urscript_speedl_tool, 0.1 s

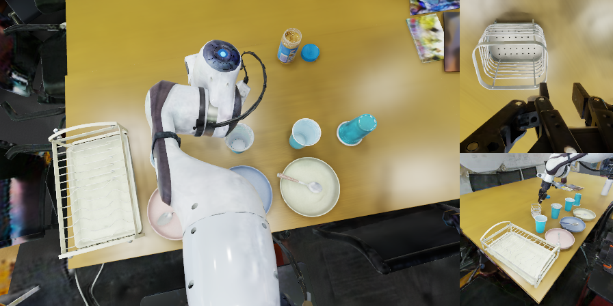R -115 694 297, -27 96 10, -44 -3 -90, 32. Camera 864, -2 98 22, 100 2 0

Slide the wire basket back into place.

speedl(in_tool([0.000, 0.000, 0.000, 0.00, 0.00, 0.00]), a=5)
rq_move(163)
